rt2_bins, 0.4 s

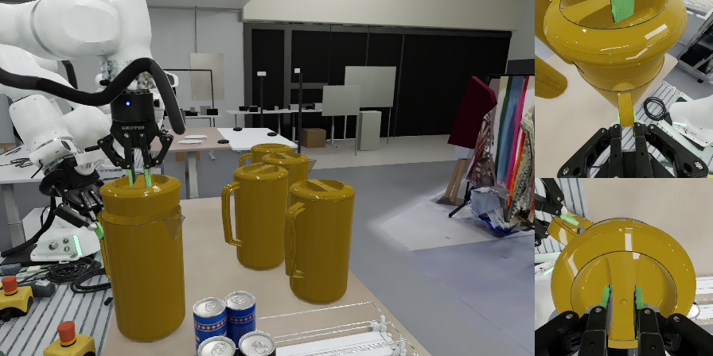R 289 -253 314, 1 0 -100, 99 -10 1, 21. L 203 -184 189, 47 -43 -77, -67 -74 0, 20. Camera 352 -964 503, 24 93 -26, 97 -25 0

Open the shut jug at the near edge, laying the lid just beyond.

0 188 127 132 127 129 105 255 127 128 131 127 128 128 104
